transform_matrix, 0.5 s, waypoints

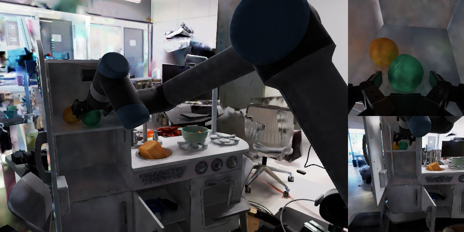R 812 229 463, 80 -12 -59, -16 -99 0, 81. Camera -11 604 642, 72 -66 -21, -68 -74 0
matrix: 0.580 -0.157 0.799 0.812 -0.096 -0.988 -0.124 0.229 0.809 -0.004 -0.588 0.463; gripper: 0.081

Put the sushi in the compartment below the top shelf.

matrix: 0.725 -0.318 0.611 0.637 -0.206 -0.947 -0.247 0.194 0.657 0.053 -0.752 0.562
